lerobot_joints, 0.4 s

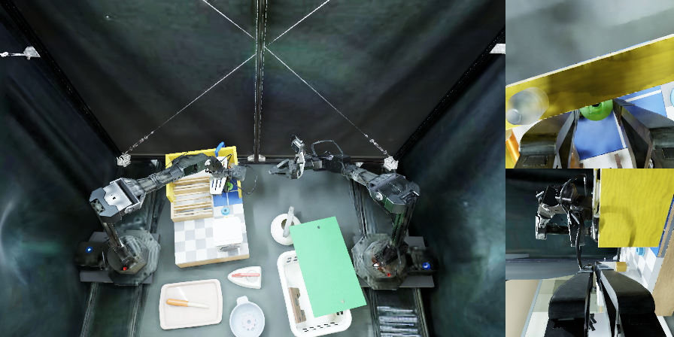R joints -59 20 23 106 75 -47, 279 -55 219, -17 99 1, 2 2 -100, 0. L joints 43 13 11 -18 54 57, 266 113 104, -4 -34 -94, -100 10 0, 32. Camera -218 11 1244, 44 0 -90, 2 -100 0
{"right_j1.pos": -59.4, "right_j2.pos": 20.2, "right_j3.pos": 22.6, "right_j4.pos": 106.4, "right_j5.pos": 74.5, "right_j6.pos": -46.7, "right_grip.pos": 0, "left_j1.pos": 43.4, "left_j2.pos": 13.4, "left_j3.pos": 10.8, "left_j4.pos": -17.6, "left_j5.pos": 53.6, "left_j6.pos": 56.5, "left_grip.pos": 53}

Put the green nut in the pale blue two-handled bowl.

{"right_j1.pos": -59.4, "right_j2.pos": 20.2, "right_j3.pos": 22.6, "right_j4.pos": 106.4, "right_j5.pos": 74.5, "right_j6.pos": -46.7, "right_grip.pos": 0, "left_j1.pos": 43.3, "left_j2.pos": 11.4, "left_j3.pos": 7.7, "left_j4.pos": -16.6, "left_j5.pos": 58.5, "left_j6.pos": 54.6, "left_grip.pos": 0}
